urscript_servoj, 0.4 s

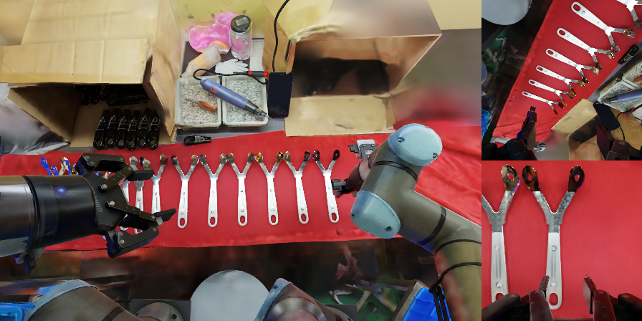R joints 59 -97 136 -128 -90 -214, 365 -287 83, -1 0 -100, 6 -100 0, 41. L joints 62 -139 125 -110 -108 25, 275 134 396, 33 -52 -78, 84 54 0, 71. Camera 177 -1 788, 37 2 -93, 2 -100 -1
servoj([1.0269, -1.6996, 2.3742, -2.2412, -1.5744, -3.7357]) # right
rq_move(134) # right
servoj([1.0890, -2.4331, 2.1809, -1.9266, -1.8933, 0.4367]) # left
rq_move(50) # left

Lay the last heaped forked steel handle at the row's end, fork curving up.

servoj([0.9293, -1.7996, 2.2205, -1.9902, -1.5752, -3.8329]) # right
rq_move(51) # left
